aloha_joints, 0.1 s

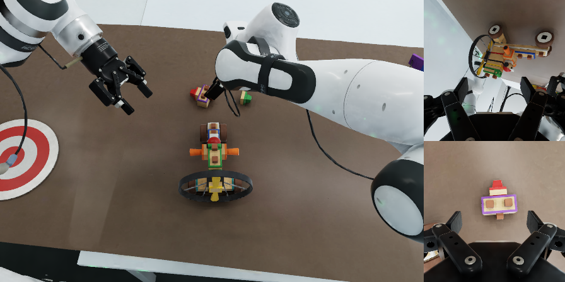R joints 29 32 6 -91 25 144 -55, 612 75 89, 12 47 -88, 96 -28 -2, 86. L joints -18 3 13 -113 -44 82 -74, 436 224 220, -45 -68 -58, 89 -28 -36, 80. Camera -7 8 859, 49 6 -87, 10 -99 -1
[-0.317, 0.061, 0.227, -1.980, -0.764, 1.433, -1.299, 0.92, 0.499, 0.555, 0.102, -1.594, 0.433, 2.515, -0.968, 0.99]

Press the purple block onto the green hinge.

[-0.317, 0.061, 0.227, -1.980, -0.764, 1.433, -1.299, 0.91, 0.452, 0.596, 0.156, -1.568, 0.479, 2.545, -1.096, 0.99]
